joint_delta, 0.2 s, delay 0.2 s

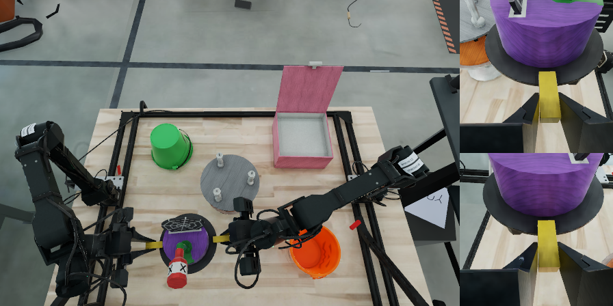R joints 25 104 81 -14 15 12, -170 32 214, -7 81 -58, 100 8 0, 16. L joints -65 71 55 -48 -50 -58, -186 229 215, 7 -81 -58, -100 -8 0, 16. Camera -254 5 919, 44 1 -90, -1 -100 -2

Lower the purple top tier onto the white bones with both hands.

R481475513470470477484 L510508548452494487484
